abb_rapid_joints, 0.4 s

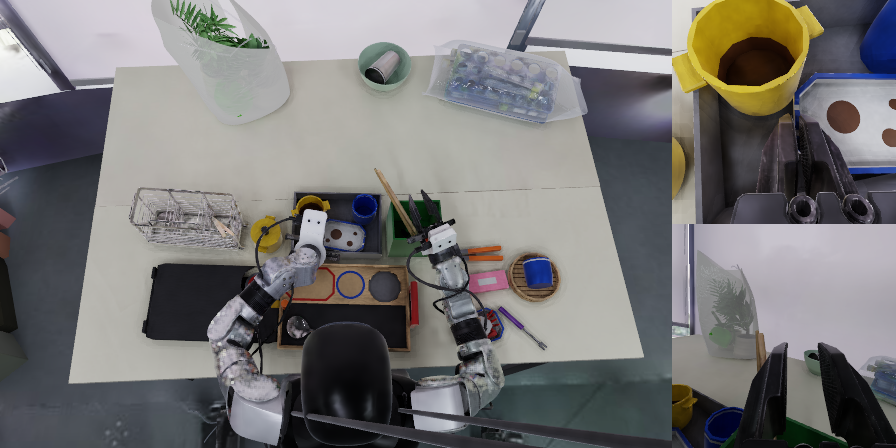R joints -23 -36 14 6 34 -23 7, 389 -154 185, 88 35 32, 33 -94 13, 20. L joints -53 30 -40 6 -80 44 46, 382 41 28, 68 -17 -72, -22 -98 2, 3. Camera -26 20 1103, 37 -1 -93, -3 -100 0
T_ROB_R: MoveAbsJ [-22.7,-36.2,14.0,6.4,34.0,-23.0,6.6], vmax, fine, tool0;
T_ROB_R: g_MoveTo 19.6;
T_ROB_L: MoveAbsJ [-53.0,29.7,-39.5,5.7,-79.7,44.1,46.5], vmax, fine, tool0;
T_ROB_L: g_MoveTo 3.4;

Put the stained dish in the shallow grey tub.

T_ROB_R: g_MoveTo 20.1;
T_ROB_L: MoveAbsJ [-52.6,28.7,-40.6,6.5,-77.9,42.6,45.4], vmax, fine, tool0;
T_ROB_L: g_MoveTo 18.4;
